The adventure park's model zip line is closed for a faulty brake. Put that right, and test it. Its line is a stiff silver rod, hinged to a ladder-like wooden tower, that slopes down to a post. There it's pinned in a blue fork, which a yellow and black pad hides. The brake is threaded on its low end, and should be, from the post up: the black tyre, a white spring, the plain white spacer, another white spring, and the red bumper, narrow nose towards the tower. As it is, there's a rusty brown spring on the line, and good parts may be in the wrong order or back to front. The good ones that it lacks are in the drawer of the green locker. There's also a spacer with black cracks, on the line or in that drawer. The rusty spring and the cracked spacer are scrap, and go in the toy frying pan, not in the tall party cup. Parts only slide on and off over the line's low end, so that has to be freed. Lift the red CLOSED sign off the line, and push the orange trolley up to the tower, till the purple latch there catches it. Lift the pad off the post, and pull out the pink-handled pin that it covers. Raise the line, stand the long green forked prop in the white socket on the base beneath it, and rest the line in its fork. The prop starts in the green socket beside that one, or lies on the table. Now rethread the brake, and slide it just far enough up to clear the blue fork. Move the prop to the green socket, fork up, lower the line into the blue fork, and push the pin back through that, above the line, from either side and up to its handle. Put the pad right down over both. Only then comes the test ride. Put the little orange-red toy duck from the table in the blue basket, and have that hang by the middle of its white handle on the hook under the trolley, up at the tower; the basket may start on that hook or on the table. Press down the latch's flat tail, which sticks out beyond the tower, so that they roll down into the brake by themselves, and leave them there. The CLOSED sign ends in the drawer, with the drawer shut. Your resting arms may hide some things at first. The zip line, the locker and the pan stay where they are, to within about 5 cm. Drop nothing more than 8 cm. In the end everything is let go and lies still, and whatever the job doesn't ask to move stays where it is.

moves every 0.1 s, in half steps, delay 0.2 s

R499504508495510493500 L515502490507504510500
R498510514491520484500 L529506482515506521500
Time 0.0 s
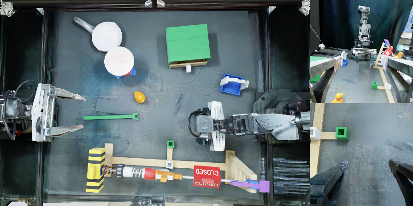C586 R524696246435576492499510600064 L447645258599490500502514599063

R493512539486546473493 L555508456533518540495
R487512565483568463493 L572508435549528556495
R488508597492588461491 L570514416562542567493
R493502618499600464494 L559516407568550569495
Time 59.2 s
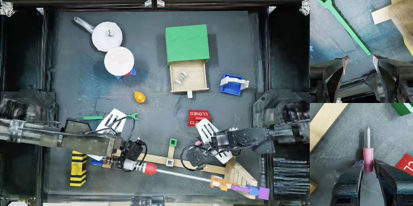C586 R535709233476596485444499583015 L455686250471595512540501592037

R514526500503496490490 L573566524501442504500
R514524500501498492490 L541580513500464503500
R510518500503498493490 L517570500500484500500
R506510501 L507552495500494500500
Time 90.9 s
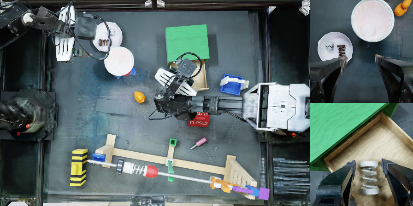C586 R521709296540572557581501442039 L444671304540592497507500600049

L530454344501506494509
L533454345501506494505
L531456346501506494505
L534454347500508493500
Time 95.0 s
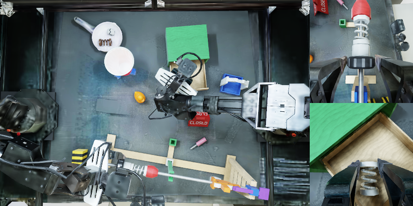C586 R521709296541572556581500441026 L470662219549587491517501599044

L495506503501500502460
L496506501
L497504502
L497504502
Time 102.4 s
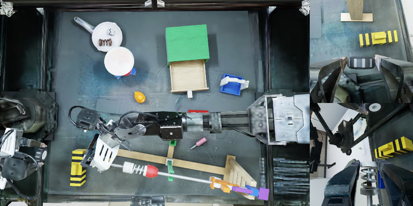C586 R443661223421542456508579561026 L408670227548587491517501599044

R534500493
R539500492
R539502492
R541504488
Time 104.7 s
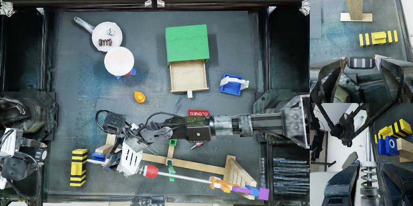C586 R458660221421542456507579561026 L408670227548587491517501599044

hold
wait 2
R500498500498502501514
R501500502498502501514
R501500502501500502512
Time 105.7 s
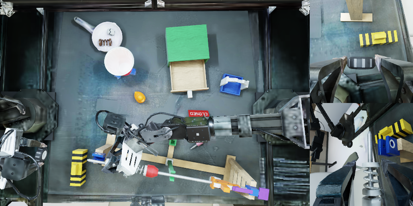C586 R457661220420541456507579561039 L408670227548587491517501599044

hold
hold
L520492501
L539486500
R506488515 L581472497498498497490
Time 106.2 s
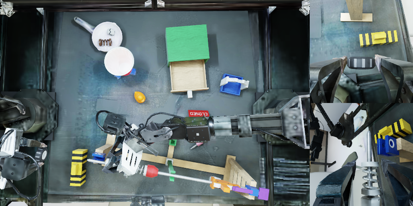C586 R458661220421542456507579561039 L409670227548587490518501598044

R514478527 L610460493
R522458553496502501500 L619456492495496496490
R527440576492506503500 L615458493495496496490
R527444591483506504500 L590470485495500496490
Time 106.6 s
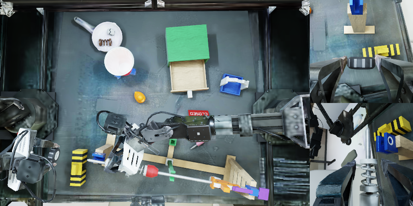C586 R460660222422543454507579561039 L425665228549587492517499599044

R527456594477506506500 L573480485
R520470574479506505500 L553486485
R515474556483506504500 L540488487
R508480526490504502500 L522488489
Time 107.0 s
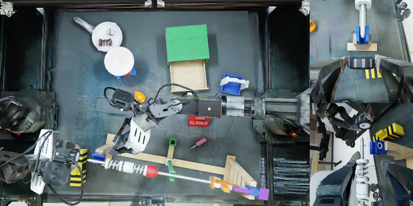C586 R464655235420538453507583555039 L438663226549587492516500599044

R504486509495502503500 L511486492
R502486503 L505488494
R502486506 L504486495
R502486506 L502488496
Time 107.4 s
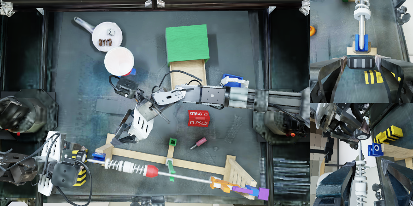C586 R465654239419535452507586550039 L441663225549587492516500599044

R502486506 L502488496
R502492506 L503488498
R499494506 L500492497
R501496504 L500496500
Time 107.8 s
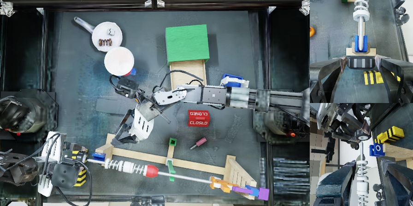C586 R465652239419534452507587550039 L441662225550586491517501599044

R500498503
hold
hold
hold
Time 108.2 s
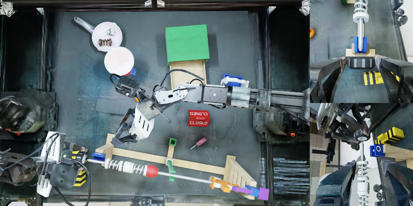C586 R465652240419533453506587550039 L442661225550586490517501599044

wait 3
L506500501
L509498499
L516498498
L515502497
L518502497
L518502497
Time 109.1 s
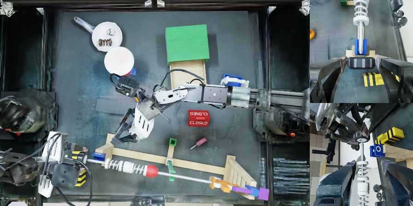C586 R465652240418533453507587550039 L443661225550586490517501599044

L510502498
L506502498
hold
hold
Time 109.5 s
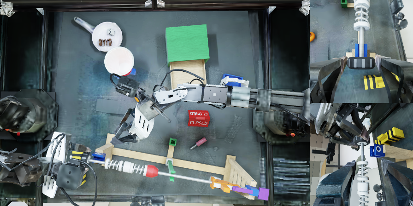C586 R465652240418533453507587550039 L445661224550586490517501599044

hold
hold
hold
hold
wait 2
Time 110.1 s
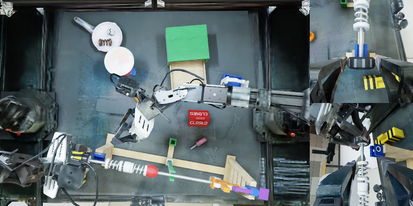C586 R465652240418533453507587550039 L446661224550586490517501599044

R508512494490498490500 L509500499
R516526488483498480500 L519498496
R538554473466500455500 L525500494
R555582466457500435500 L530498494501500502490
R576604461451504417500 L530500494
R587614463450508405500 L531498493
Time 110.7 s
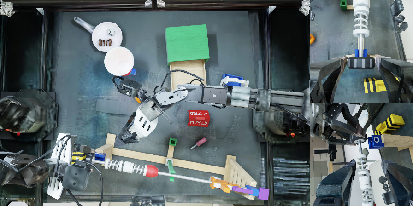C586 R469656237424539448522591536039 L449661224550586491517501599044

R595620472456514396500 L530500494
R601618477464516393500 L531498495
R606610487472522395500 L528490495500498503490
R609604492479524395500 L525478494500498507490
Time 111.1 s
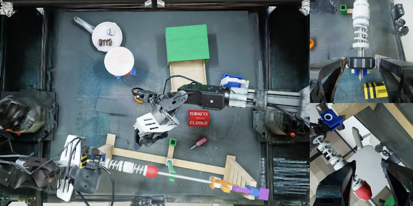C586 R487673230452560436576564504039 L455661222549587491517500599044

R598594487488524406500 L517458496501500512490
R587588478493524417500 L508438497502500516490
R556582448498514448500 L505428497502500516490
R531574419498504472500 L506426498503500515490
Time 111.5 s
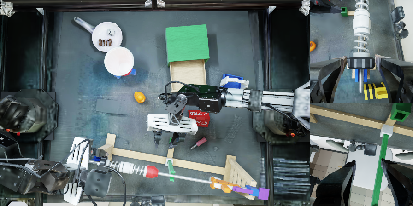C586 R503687229479573435598513483039 L459656222543590493517500599044

R514558412498498487500 L506434498502500513490
R505542423499498491500 L506442498501500512490
R501532443500500493500 L506450498500500510490
R502528454498500494500 L503458498500500507490
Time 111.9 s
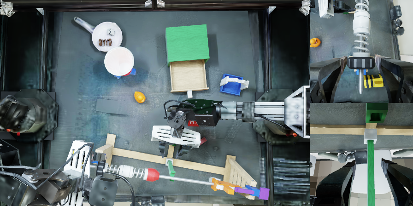C586 R505694216485574435598504483039 L460646222534594495517500599044

R501520470 L500470500
R503516483 L497482500
R505514489500502493500 L496492501
R504514492 L496494501
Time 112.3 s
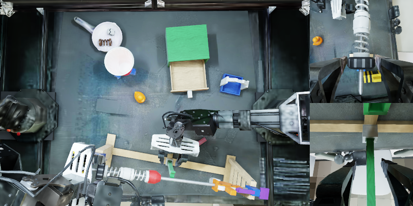C586 R505696212486574434598503482039 L461641221531595495516500599044

R506514491 L496494501
R506514491 L496494501
R504510495 L497494500
R502506496 L497494500
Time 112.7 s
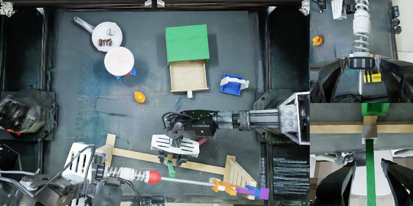C586 R505697211487574434598502482039 L461641221531595495516500599044

L497496500
L497496500
hold
hold
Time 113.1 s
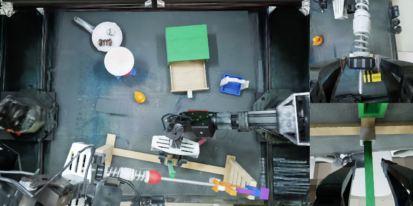C586 R505698211487575435598501482039 L461641221531595495516500599044

hold
hold
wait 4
R500500500500498503462
R500500500501498502462
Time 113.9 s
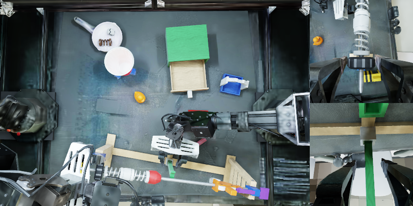C586 R505698211487575435598501482039 L460640222531595495516500599044

R500500500500500500476
R501500502500500500490
R500502500500500500490
R500500500500500500490
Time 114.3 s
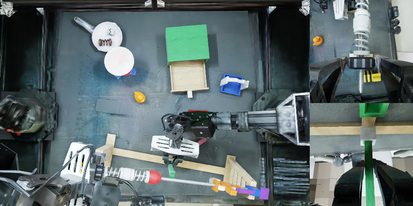C586 R505698211487575435598501482012 L460640222531595495516500599044

R502494499
R503484500500500503490
R504480499499500506490
R503472500500500507490
R503468500
R501468502500500500490
R500468503
R498468501499500498490
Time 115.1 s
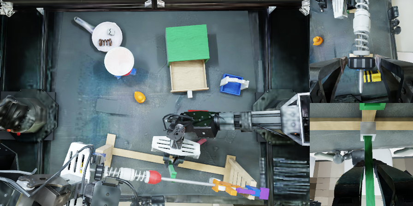C586 R506695211486574435598502482012 L460640222531595495516500599044

R498474501
R500478503
R497482502
R496486505
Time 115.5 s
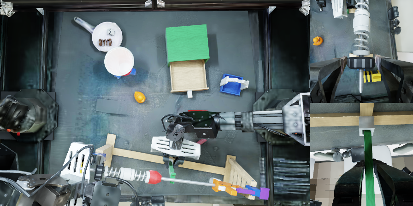C586 R506693210488574434598500482012 L461640222531595495516500599044

R497484502
R497484502
R495488503
R497494502
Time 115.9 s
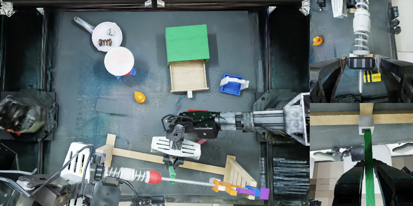C586 R506692210488574434598500482012 L461640222531595495516500599044

hold
hold
hold
hold
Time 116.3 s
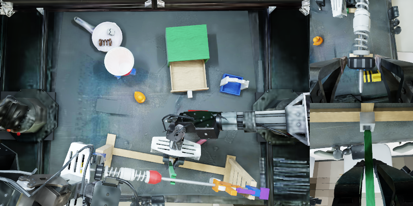C586 R506691210487574434598501482012 L460640222531595495516500599044

R502500510
R504500519
R505502528
R506504533
R511504536
R515506538
R517506545
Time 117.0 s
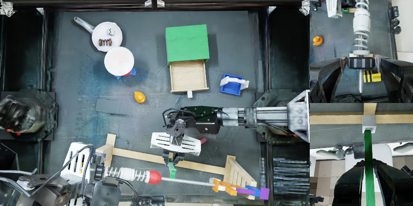C586 R505690215486574434598502482012 L460640222531595495516500599044

R517504552
R519506551
R515508546
R517510537
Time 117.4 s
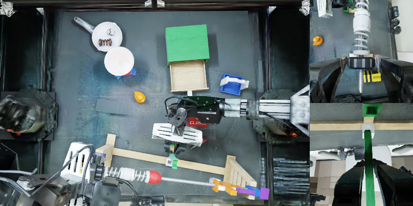C586 R507689223486574434598502481012 L460640222531595495516500599044

R515512531
R513510518
R510510507
R510510500
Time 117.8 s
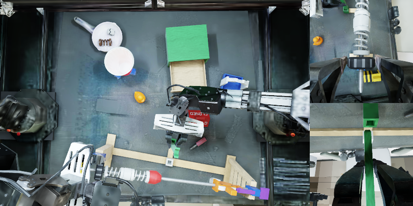C586 R508690229486574434598502481012 L460640222531595495516500599044

R510510500
R510510500
R508508501
R507506500
R504506499
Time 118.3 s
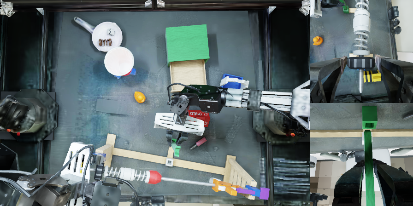C586 R508690229486574434598502482012 L460640222531595495516500599044

hold
hold
hold
hold
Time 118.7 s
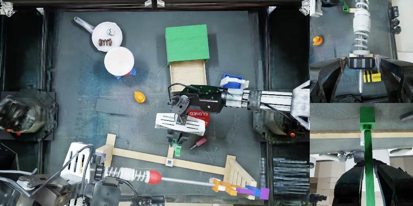C586 R509691229487574434598501482012 L460640222531595495516500599044

R498504501
R498508501500500497490
R498512501
R498516501501500494490
R498518501
R496514501
R494514499500500497490
R493516500
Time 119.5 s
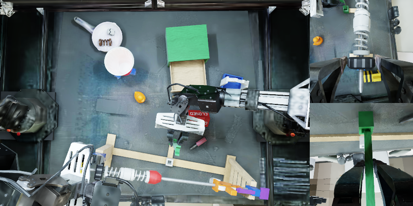C586 R509693229489574434598499482012 L460640222531595495516500599044

R494520499
R497524500
R499524498500500500490
R499524498
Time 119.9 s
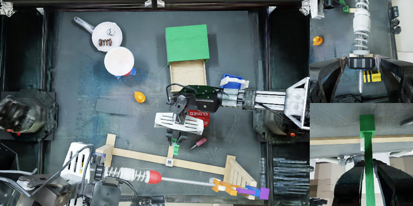C586 R509694229489575434598499482012 L460640222531595495516500599044

R500518500
R502512499
R499508498
R500508497
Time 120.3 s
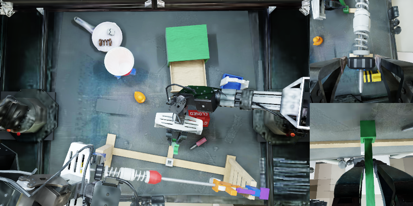C586 R509697229488574434598499482012 L460640222531595495516500599044

R500506497
R499506498
R502506499
R500504500
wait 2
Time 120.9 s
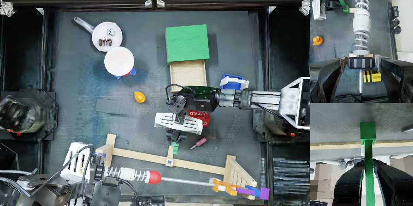C586 R509698229488574434598499481012 L460640222531595495516500599044

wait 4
R502502499500498503524
R499500498500500503524
R500500500500500500518
hold
hold
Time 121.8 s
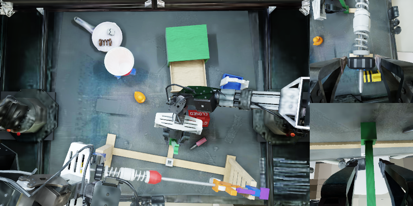C586 R508698229488574434598500482034 L460640222531595495516500599044

hold
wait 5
R505494524 L500516500499500496490
R510488545 L496534501499500491490
R537462567 L493546500497500485490
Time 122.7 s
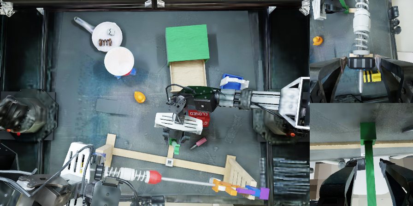C586 R509698229489574434598499482034 L460641222531595495517500599044

R561440579 L490556500496498483490
R584436560512478516500 L491556501496498483490
R596448535520456528500 L493554500497500485490
R586472508528436536500 L496550501498500487490
